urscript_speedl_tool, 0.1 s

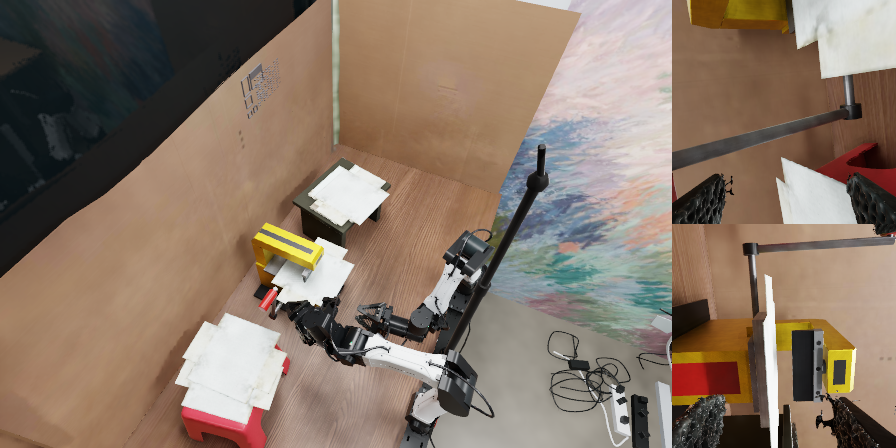R 76 1172 562, -95 -2 32, 3 -100 2, 54. L -115 1079 518, -62 45 64, 34 89 -30, 63. Camera 1367, 0 79 61, 100 0 0

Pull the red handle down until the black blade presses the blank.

speedl(in_tool([0.000, 0.000, 0.000, 0.03, -0.02, -0.06]), a=5) # right
rq_move(102) # right
speedl(in_tool([-0.041, -0.115, -0.040, -0.36, -0.43, -0.22]), a=5) # left
rq_move(76) # left
